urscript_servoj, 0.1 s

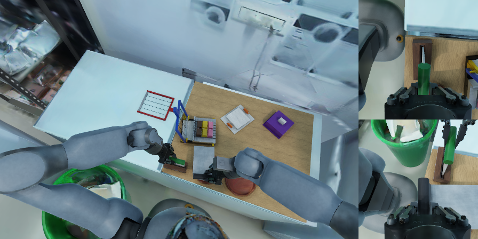R joints -93 -61 69 125 86 -19 -38, 268 -9 144, -15 37 -92, 97 25 -6, 24. L joints 70 46 -36 -131 101 -16 -39, 296 145 138, 3 -42 -91, 100 7 0, 22. Camera 104 57 1068, 39 14 -91, 33 -95 0
servoj([-1.6253, -1.0591, 1.2048, 2.1832, 1.4985, -0.3392, -0.6600]) # right
rq_move(196) # right
servoj([1.2276, 0.8057, -0.6328, -2.2835, 1.7667, -0.2860, -0.6845]) # left
rq_move(201) # left

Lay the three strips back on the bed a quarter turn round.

rq_move(255) # right
servoj([1.2893, 0.7995, -0.6295, -2.2927, 1.7872, -0.2711, -0.6302]) # left
rq_move(255) # left
